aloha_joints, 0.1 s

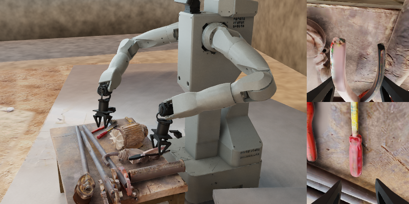R joints -70 -35 100 84 87 52 16, 616 -65 70, 15 17 -97, -68 74 2, 45. L joints 18 76 -50 -115 -62 -36 51, 434 370 95, 22 1 -98, -8 100 -1, 58. Camera 959 1764 889, -32 -88 -34, -94 34 0
[0.321, 1.329, -0.869, -2.006, -1.082, -0.624, 0.888, 0.64, -1.227, -0.609, 1.746, 1.460, 1.517, 0.915, 0.279, 0.50]

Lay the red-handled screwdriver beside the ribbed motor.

[0.314, 1.319, -0.875, -1.990, -1.120, -0.609, 0.867, 0.19, -1.221, -0.610, 1.754, 1.455, 1.517, 0.919, 0.295, 0.49]
